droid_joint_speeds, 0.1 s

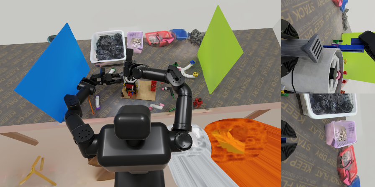R joints 75 -169 -73 -81 -141 0 -68, 653 13 226, 77 -10 -62, -14 -99 0, 10. L joints -69 37 -91 -50 70 -18 -57, 603 110 87, 22 -94 -26, -97 -23 1, 34. Camera -167 -34 1178, 49 0 -87, -3 -100 -1

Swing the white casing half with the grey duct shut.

[0.01, 0.00, 0.01, 0.00, 0.01, -0.01, 0.01, 1.00, 0.00, 0.00, 0.00, 0.00, 0.00, 0.00, 0.00, 1.00]
